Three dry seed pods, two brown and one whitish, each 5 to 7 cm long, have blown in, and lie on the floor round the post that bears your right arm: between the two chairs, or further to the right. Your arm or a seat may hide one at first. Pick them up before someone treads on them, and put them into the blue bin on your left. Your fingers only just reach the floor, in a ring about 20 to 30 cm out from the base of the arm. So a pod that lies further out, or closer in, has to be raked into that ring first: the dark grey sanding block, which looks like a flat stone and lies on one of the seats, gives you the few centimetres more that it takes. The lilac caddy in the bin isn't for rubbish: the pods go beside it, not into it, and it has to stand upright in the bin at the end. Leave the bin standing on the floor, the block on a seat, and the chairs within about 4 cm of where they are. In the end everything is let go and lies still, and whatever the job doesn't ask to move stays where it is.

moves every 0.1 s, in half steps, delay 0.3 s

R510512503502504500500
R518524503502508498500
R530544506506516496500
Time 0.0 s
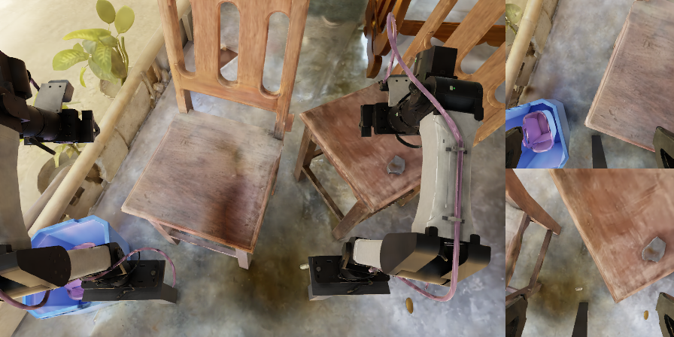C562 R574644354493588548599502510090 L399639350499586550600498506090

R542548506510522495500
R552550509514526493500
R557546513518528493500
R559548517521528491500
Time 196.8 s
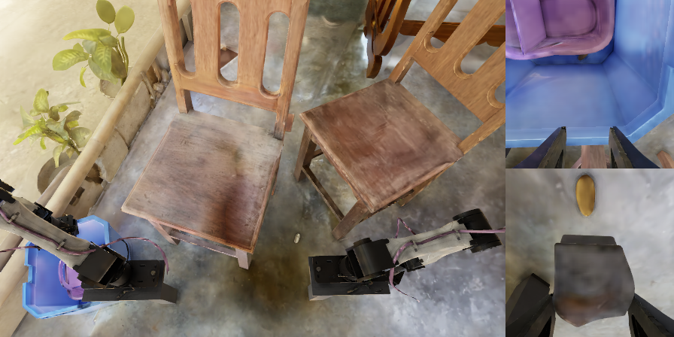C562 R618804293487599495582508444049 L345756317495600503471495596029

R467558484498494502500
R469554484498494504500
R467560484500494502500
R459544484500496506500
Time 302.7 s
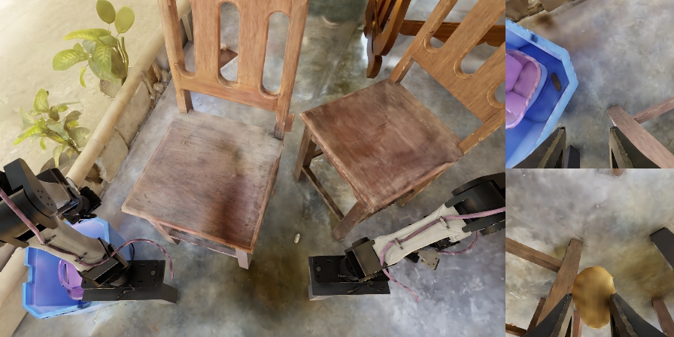C562 R623746310502599514447513416025 L367725337476591534569492572030

R482406499508516508500 L520470529507532518500
R488422499508514506500 L513474525507526516500
R488422507508512506500 L513474523505526516500
R485418515508508508500 L515474523505528516500
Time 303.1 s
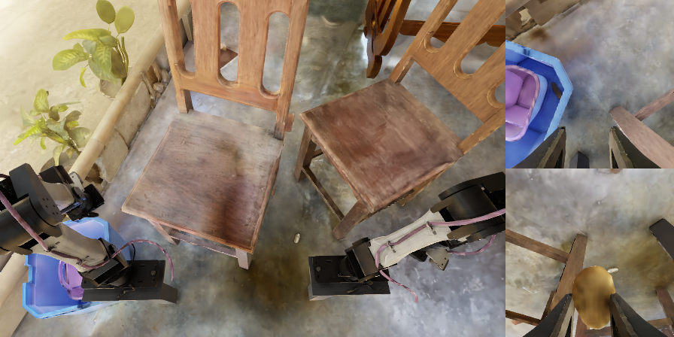C562 R623736310502599515443513419025 L370722340475589538577495563030

R489402521510508505500 L520470527507532518500
R495418520510506503500 L517476521505526514500
R484422529510502505500 L519478519505526514500
R474424537510498507500 L521478521505528516500
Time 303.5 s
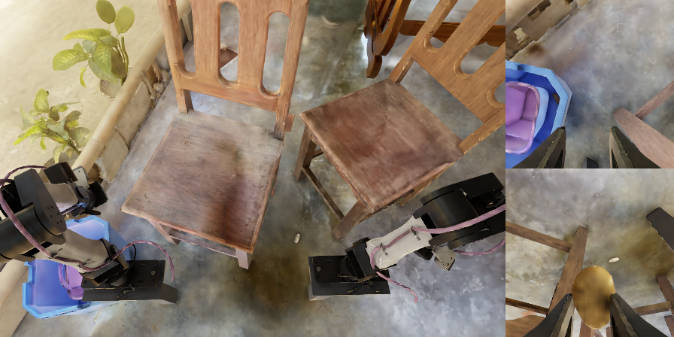C562 R622726309501599516439513422025 L373719343476587542585498552030

R467414552512492505500 L529474526507534518500
R470408562512490503500 L532468528507538520500
R462420568512486503500 L538466532509544525500
R452430569512482505500 L544464535511548527500
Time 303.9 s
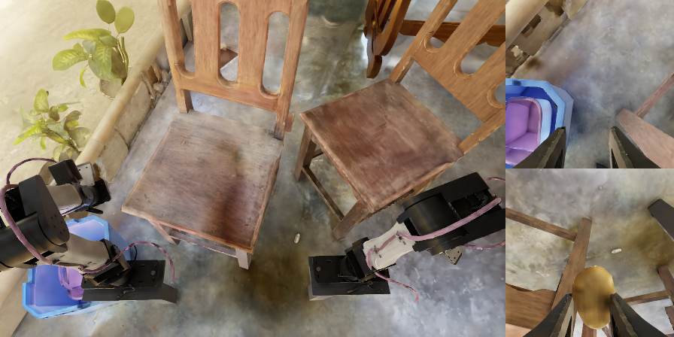C562 R620714313500598519440515421025 L378716345477585547592503539030

R442442569512480505500 L548466533511550527500
R442448571512478505500 L548464535511552527500
R440454573514476503500 L548462537512552529500
R438460571514474503500 L552462537514552529500
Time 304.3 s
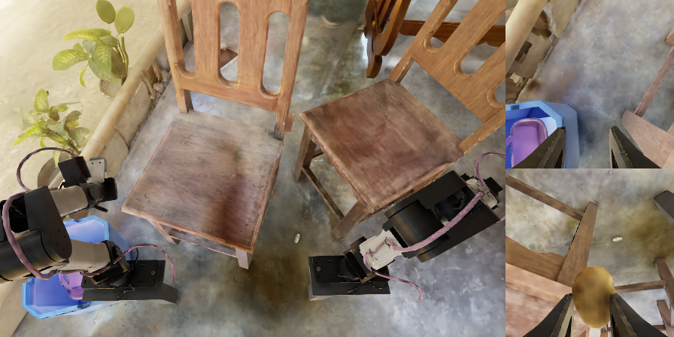C562 R613705323497598522450517415025 L386713349481582554598512516030

R434462568514474503500 L554464535514552529500
R432462566514472503500 L554464535516552529500
R430464562514472503500 L554462535518550529500
R428464560516472503500 L556462535518550529500
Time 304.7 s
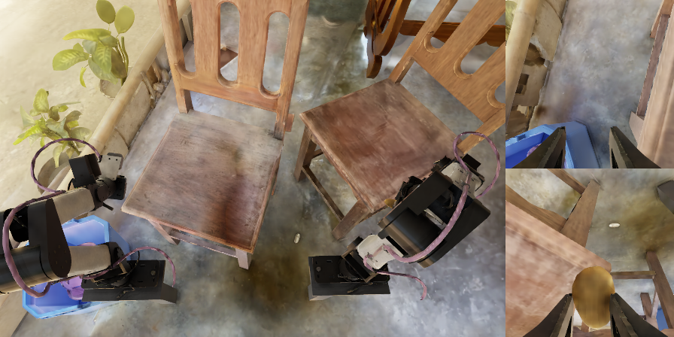C562 R604702332492597523463518409025 L394709352487579560598521494030

R423464554516472503500 L560462533520550527500
R421462550516472503500 L560462533520550527500
R417462545516472505500 L562462532522550527500
R416464541514474507500 L564462530524550527500
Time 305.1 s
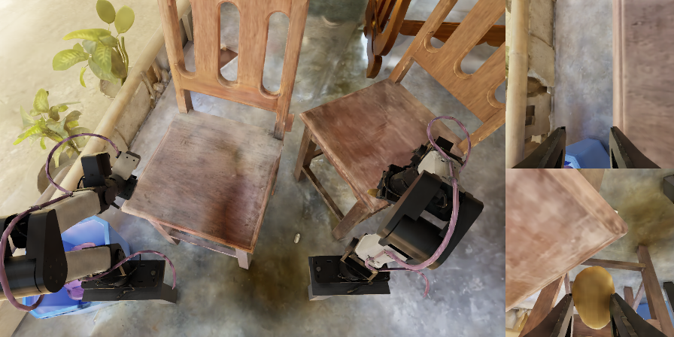C562 R592700340486596523480520404025 L404706355494575565590533470030

R412464535514474507500 L567462528524550527500
R410464531514472509500 L567462526527550526500
R410462527514472509500 L569462526527550526500
R409464523513472511500 L571462524529550526500
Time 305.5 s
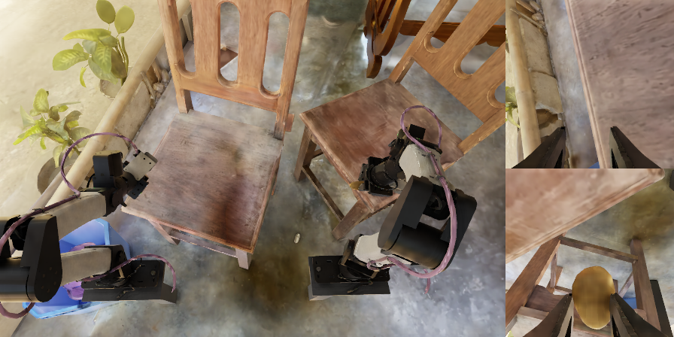C562 R576698345479595522500522403025 L416704357505571570572546448030

R407464521513472511500 L575462520531550524500
R407466521513472511500 L575464518531548524500
R405466523511474513500 L577468516531548524500
R404468527511474513500 L577468514531548522500
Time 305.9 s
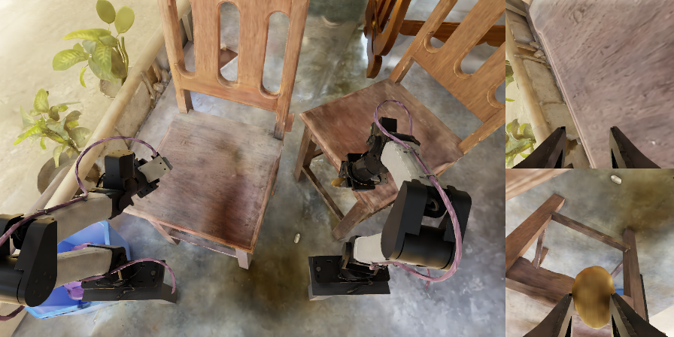C562 R564697347474595519516524404025 L425702358514568572553556437030

R404474529509476513500 L580470511531548522500
R404482529507476514500 L580470509533548522500
R404488529505478514500 L584472505533548520500
R402488531505478514500 L584472503535546520500
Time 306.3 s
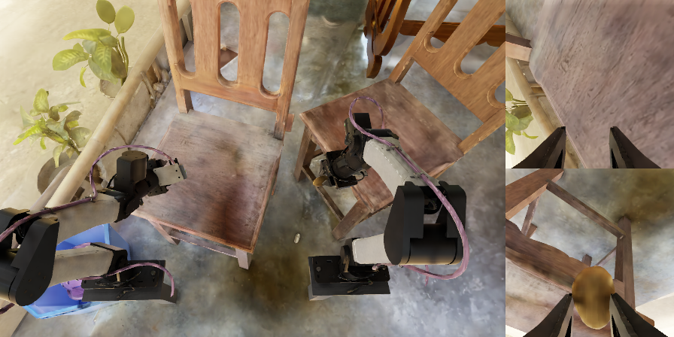C562 R549696347468593515532526409025 L437700358525563573529567432030

R400488532503480514500 L584472499535546518500
R398490534503480514500 L586470497537546516500
R400492534501482514500 L587470493537546516500
R400494532501484514500 L589470489537546514500
